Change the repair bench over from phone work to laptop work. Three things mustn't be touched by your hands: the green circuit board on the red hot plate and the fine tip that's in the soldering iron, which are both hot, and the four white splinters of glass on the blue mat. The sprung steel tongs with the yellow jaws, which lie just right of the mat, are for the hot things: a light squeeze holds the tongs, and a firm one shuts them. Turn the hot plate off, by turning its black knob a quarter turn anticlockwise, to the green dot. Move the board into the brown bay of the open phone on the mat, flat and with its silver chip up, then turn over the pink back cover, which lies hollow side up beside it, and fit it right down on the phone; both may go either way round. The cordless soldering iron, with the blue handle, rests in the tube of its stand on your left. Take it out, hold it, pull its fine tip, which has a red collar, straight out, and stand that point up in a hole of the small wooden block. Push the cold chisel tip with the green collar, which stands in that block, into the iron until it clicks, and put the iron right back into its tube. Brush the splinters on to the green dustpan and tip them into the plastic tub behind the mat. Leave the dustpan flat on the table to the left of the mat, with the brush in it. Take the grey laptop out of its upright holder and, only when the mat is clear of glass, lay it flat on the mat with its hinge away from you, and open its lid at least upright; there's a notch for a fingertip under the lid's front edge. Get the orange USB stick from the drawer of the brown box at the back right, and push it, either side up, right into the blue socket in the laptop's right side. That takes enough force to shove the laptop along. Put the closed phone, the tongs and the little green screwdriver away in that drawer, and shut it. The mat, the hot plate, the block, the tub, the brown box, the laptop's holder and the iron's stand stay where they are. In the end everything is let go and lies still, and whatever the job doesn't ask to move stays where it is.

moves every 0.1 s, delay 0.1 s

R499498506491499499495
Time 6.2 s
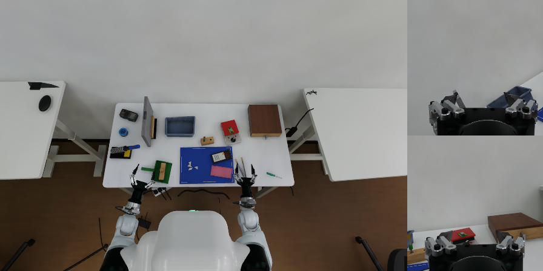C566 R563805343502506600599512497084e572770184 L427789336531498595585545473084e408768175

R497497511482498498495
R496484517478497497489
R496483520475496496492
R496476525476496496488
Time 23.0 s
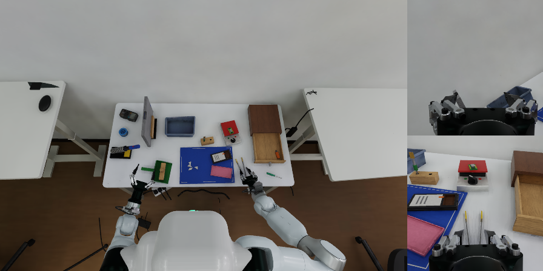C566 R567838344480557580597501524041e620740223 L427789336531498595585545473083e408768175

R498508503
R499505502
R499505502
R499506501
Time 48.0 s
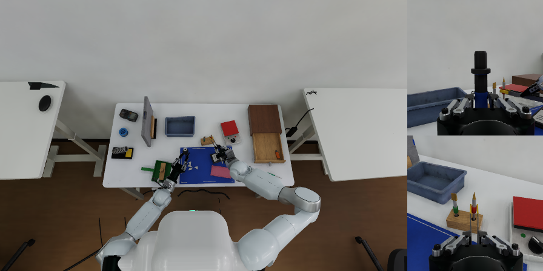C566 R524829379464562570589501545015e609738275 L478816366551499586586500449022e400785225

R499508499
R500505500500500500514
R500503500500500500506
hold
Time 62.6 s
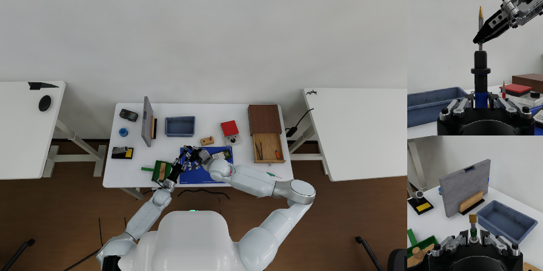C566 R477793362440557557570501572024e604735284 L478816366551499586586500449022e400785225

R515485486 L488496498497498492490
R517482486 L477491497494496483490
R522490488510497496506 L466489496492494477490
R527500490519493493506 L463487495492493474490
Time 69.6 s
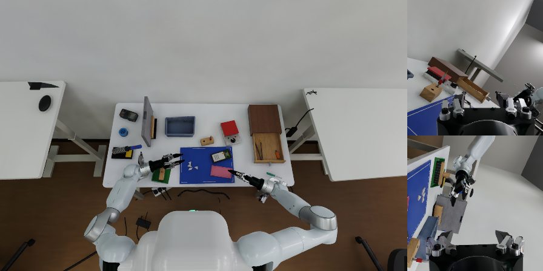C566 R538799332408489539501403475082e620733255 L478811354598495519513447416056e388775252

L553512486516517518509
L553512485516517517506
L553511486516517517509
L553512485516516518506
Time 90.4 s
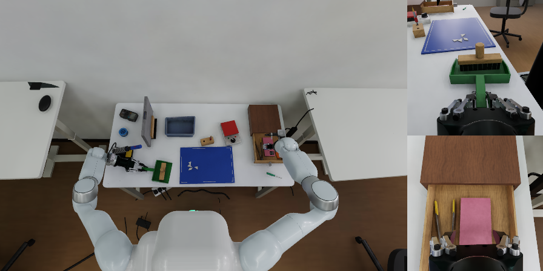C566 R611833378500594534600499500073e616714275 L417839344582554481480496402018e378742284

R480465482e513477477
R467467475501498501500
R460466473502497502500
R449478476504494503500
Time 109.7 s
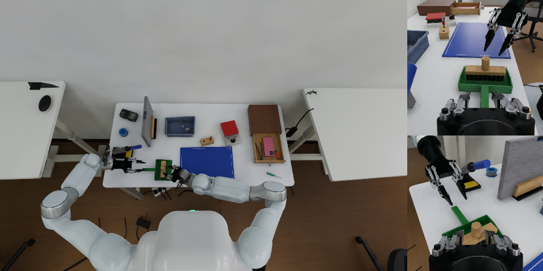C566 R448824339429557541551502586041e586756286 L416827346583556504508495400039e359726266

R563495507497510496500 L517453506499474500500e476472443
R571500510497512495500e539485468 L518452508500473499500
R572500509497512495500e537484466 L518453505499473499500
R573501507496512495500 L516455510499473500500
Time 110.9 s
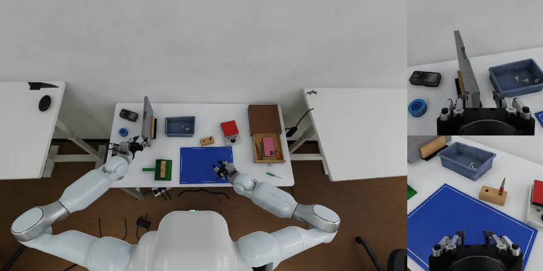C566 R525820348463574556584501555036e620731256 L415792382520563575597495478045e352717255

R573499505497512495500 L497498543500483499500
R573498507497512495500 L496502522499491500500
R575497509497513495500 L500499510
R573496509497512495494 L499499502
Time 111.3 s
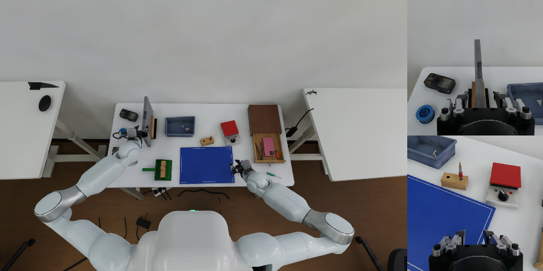C566 R551820350476578557591498541036e625722247 L413792396505563577600496497046e360726269

R573495508497512494494
R573495509497512494495 L501499501
R572495509497512495500 L501499501
R572495509497512495500
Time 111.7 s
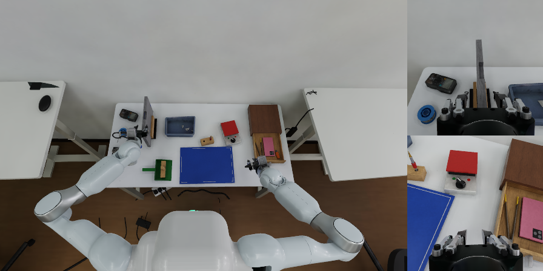C566 R578819352491583555596493526030e626716242 L413792396505563577600496497046e360726269

R572494509497512495500
R569498511498511496500
R567503513499510496500
R559517516499507497500
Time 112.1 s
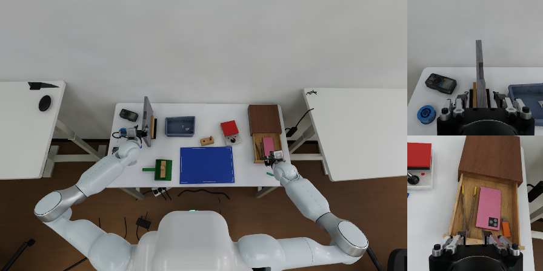C566 R605819356504585552599488512030e627714241 L413792396505563577600496497046e360726269

R551527520499503499500
R538529518
R530525515
R513514509
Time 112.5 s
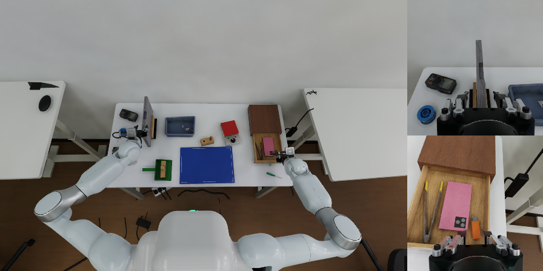C566 R624828362507586551599487508030e626719245 L413792396505563577600496497046e360726269

R504505503
hold
hold
hold
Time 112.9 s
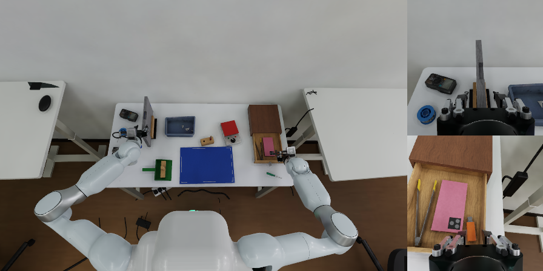C566 R626830364508586551599487507030e625721247 L413792396505563577600496497046e360726270

L500507509
L501513516
L499513513
L497512510
L498512510
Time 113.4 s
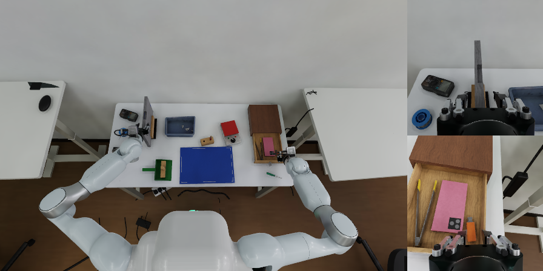C566 R626830364507586551599487507030e625721247 L413795401505563577600495497046e362728273

L498511509
L498509507
L498508505
L499507503
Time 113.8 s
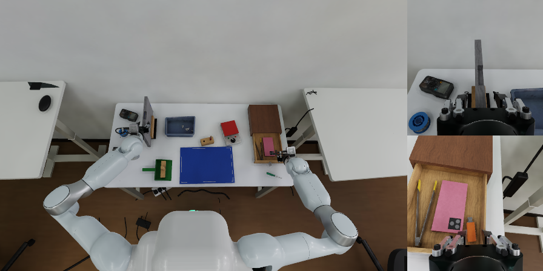C566 R626830364507586551599487507030e625721247 L413798405505563577600495497046e364729275

L499507503
L499507504
L499507504
L498506503
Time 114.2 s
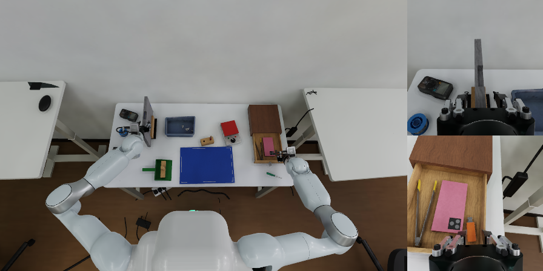C566 R626830364507586551599487507030e625721247 L413799407505563577600495497046e365730277

L498504501500499501460
L499503499500499501460
L500503498500500500465
L500503498500500500482
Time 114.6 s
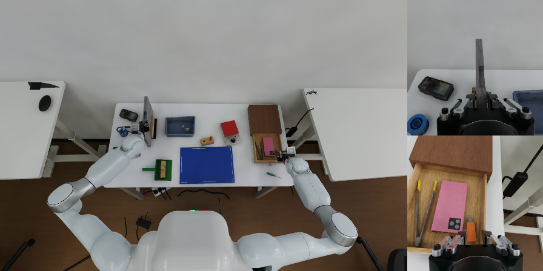C566 R626830364507586551599487507030e625721247 L413800408504563578600496498018e366730277

L500503498500500500482
L500503498499500500482
L499503498
L499503498
L500502499
L500502499
L500502499
L500502499
L500502499
L500502499
L500502499
L500502499
L500502499
L500502499
L500502499
L500491498
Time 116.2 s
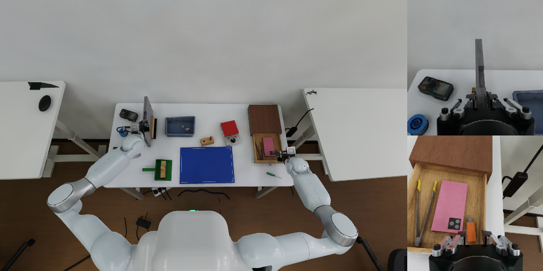C566 R626830364507586551599487507030e625721247 L413800408504563578600496498018e366730277

L500480497
L500466498
L500453502503500500490
L500444507505500500490
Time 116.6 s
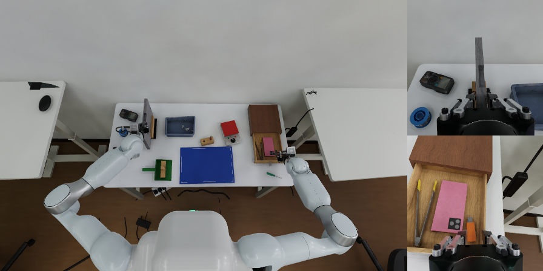C566 R626830364507586551599487507030e625721247 L413798403504567574600496498018e364728276

L501443509506500500490
L513457494509504503490
L525470480511509506490
L539481464512514509490
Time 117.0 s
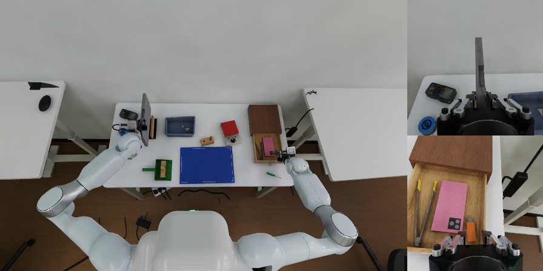C566 R626830364507586551599487507030e625721247 L415784400505563577600500494018e361724273

L545484457513515511490
L546484454514516511490
L546487454515517511490
L542492453515517511490
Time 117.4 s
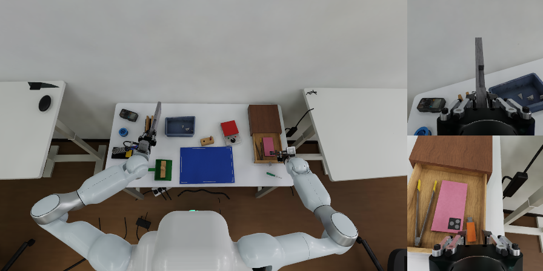C566 R626830364507586551599487507030e625721247 L432782383513552584595519474018e358724266

L540496453514516511490
L539499454513516511490e498513486
L539501456514517511490e499515488
L539505460514517511490
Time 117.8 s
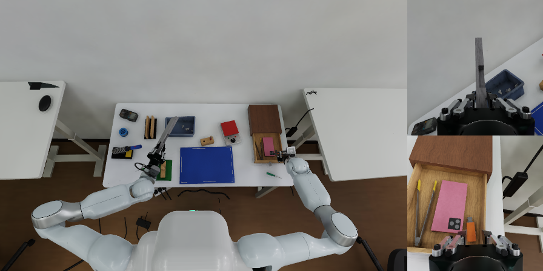C566 R626830364507586551599487507030e625721247 L448784364525541588581541458018e356728261

L539509463514516511490
L540513469514516511490
L540516473514517511490
L538518477514516511490
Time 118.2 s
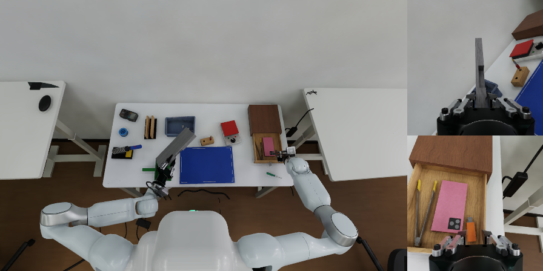C566 R626830364507586551599487507030e625721247 L463791349539532586560562449018e359734261

L539520479514516511490e514521510
L540521482514517511490e516522511
L539523484514516511490
L539525488514516512490
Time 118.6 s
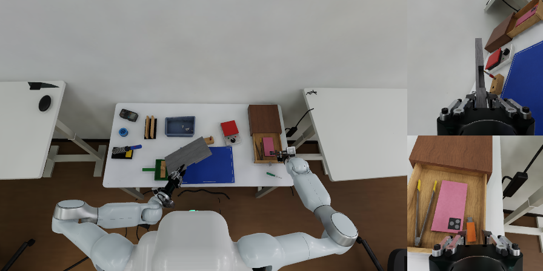C566 R626830364507586551599487507030e625721247 L479803339554527580535579450018e365742266

L541527491514517511490
L541527496515517511490
L541527498515517511490
L535521500513514509490e524515516
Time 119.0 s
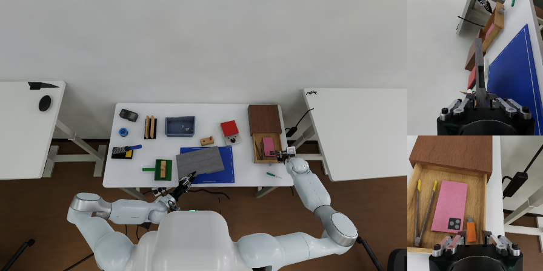C566 R626830364507586551599487507030e625721247 L495818333567526570508591458018e374749274

L529515501511512507490e519512510
L517502504507506502490
L509492505504502499490
L504490504
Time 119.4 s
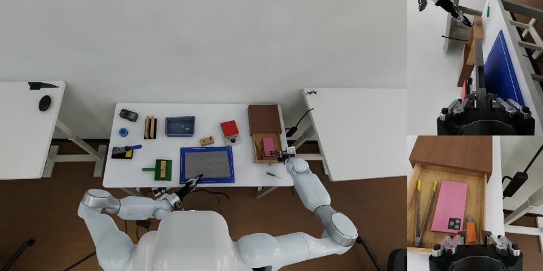C566 R626830364507586551599487507030e625721247 L503826332572527564494594467018e381753278

L505490504
L505490504
L504490504
L504491503
L504492503
L503494502
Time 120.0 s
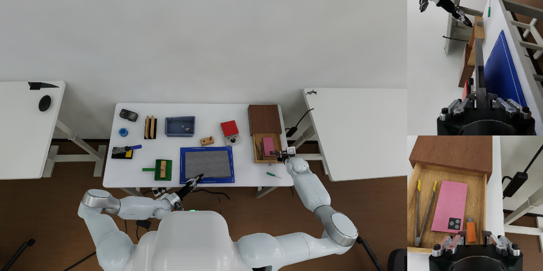C566 R626830364507586551599487507030e625721247 L504825332573526564494595468018e381753278

L502495501
L501498500
hold
hold
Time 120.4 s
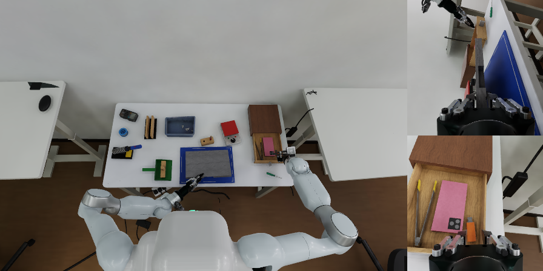C566 R626830364507586551599487507030e625721247 L504824333573525564495595469018e381753279

hold
L501506499502500500490
L502512499504500500490
L501519497504499501490
L499521497504499501490
L498515497502500504508
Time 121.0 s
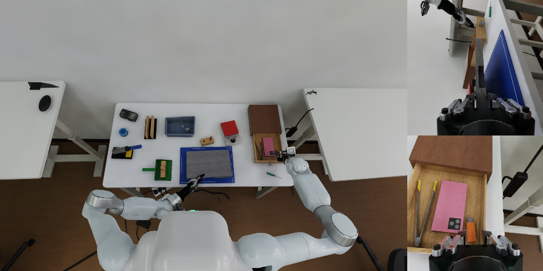C566 R626830364507586551599487507030e625721247 L505828332573521565496597474018e384757279

L497510499500500507500
L498507499499501509514
L497509497498501510513
L496514497497501513520e494492502
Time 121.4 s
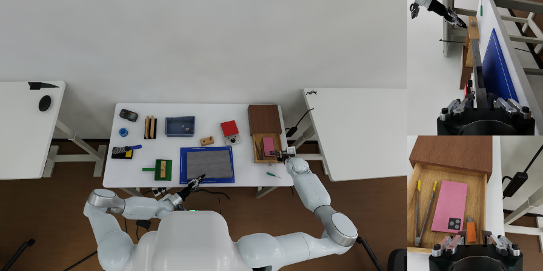C566 R626830364507586551599487507030e625721247 L506830332572526565487596476025e385756280

L497518496497502516512e495492503
R499508500 L490513492498501510507
R498515501501500498500e498502508 L483506487499500504500
R495522499e497505510 L477510482498499502500
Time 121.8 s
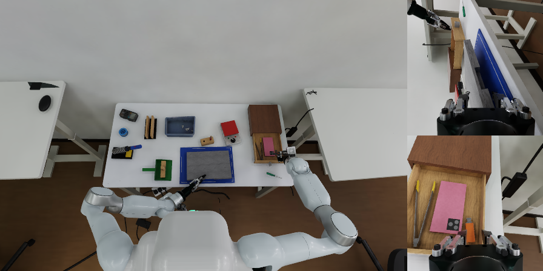C566 R626831364508585552599486507030e625721248 L505832331569536563473593475041e383753280

R493521500499499498500 L478510481
R496517502 L483510480e485502481
R496517500 L486509481498500502500e486503480
R497511499 L502510488497499502500
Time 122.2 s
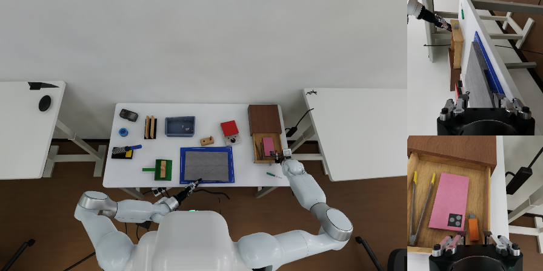C566 R625838364510585552598484507030e624723251 L500832325569536563473593476041e379753276

R499506498 L518510496497499502500
R500503498500500500470 L526508498
R500502499500500500470 L519510499498499502500e512516495
R499502498499500500481 L506513498498499503500e504512491
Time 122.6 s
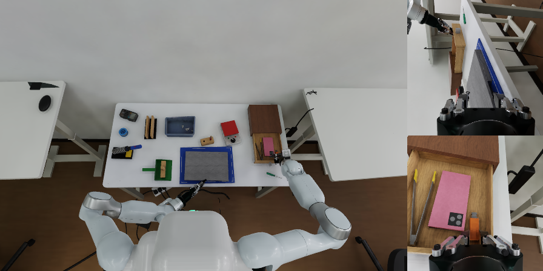C566 R625840365510585552598484507018e623724252 L508831324569536563473593476041e381756276

R500502499499500500483 L498512497497499502500
R499502499500500500483 L494512497498499502500
R499502499500500500483 L494512497498499502500
R499501498 L494512497498499502500
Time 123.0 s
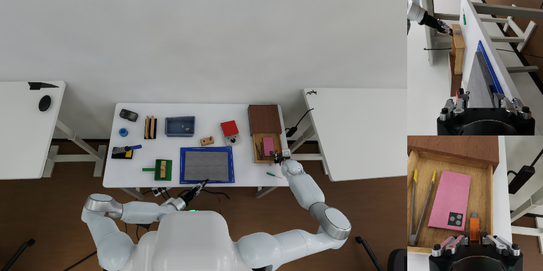C566 R625840365510585552598484507018e623724252 L510831324569536563473593476041e382759274

R499501498 L494511497498499502500
L496509497
L497506498
L498504498
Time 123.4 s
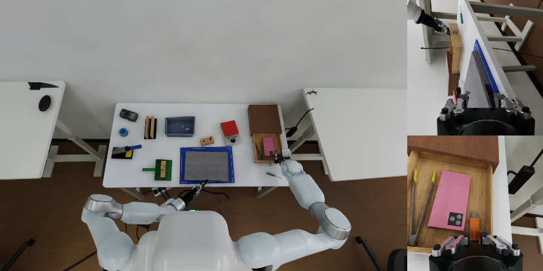C566 R625840365510585552598484507018e623724252 L509833324568538563472593475041e382759274

L499502499
hold
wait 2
L502501507499504500500
L504502514499509500500
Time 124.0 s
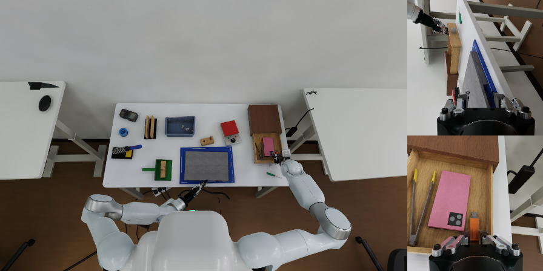C566 R625840364510585552598484507018e623724252 L509834323569539562472592474041e382759274

L504499521501506501500
L506499519e504502502
R500484500 L508486509e498501497
R500468500 L504473506
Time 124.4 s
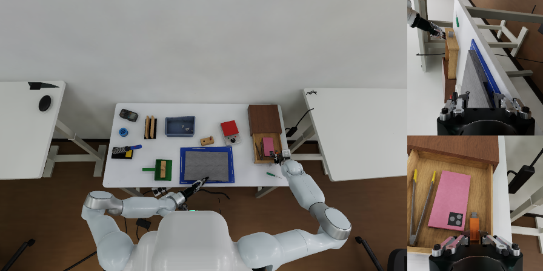C566 R625840363510585551598484508018e623724251 L511835329572540557469592475041e382756277

R496461505502496500490 L502459506
R494460508503492500490 L503448511
R481474503502483500490 L504442518503500498500e485483498
R470484502503476500490 L504442522502500498500e486485497
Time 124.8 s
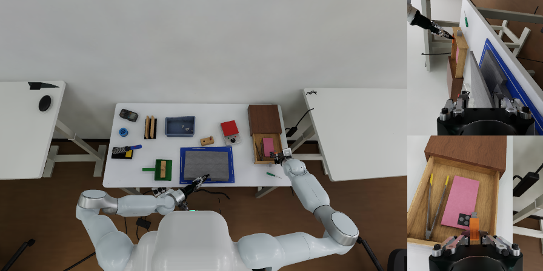C566 R619831361503587550597485518018e625719247 L511822331572541556468591474041e378751277

R464492498502473500490 L504445528502499498500
R462492497501472500490 L504447531502500498500
R461491499501472501490 L503451537502500498500
R460491501502471501490 L502455542503500498500e498488507
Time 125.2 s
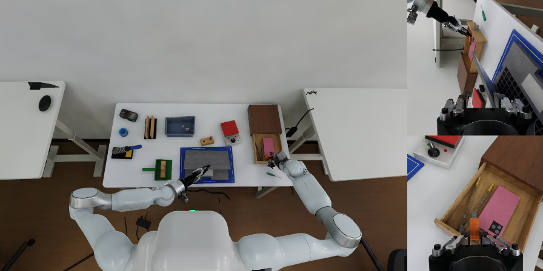C566 R603830358483587546582487555018e626717246 L512805340572541556469591473042e374745278

R460492501502471501490 L502462547503500499500e502493507
R459493501502471501490 L501467550
R456497502502471501490 L501474554
R454501503501471501490 L501480555
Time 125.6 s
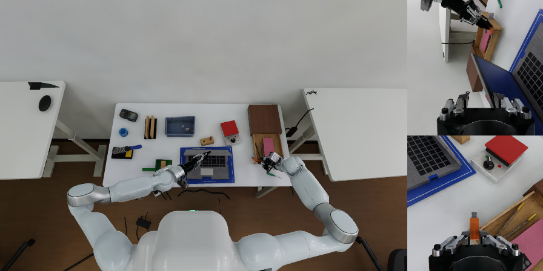C566 R586830354463587534552489585018e624719251 L513793357572540556469592474042e375741282

R449511503501471502490 L500489556
R445520504501471502490 L499494557
R452520506501477501490 L499499550e518507512
R459515508502482501490e482525527 L498501543e517509509
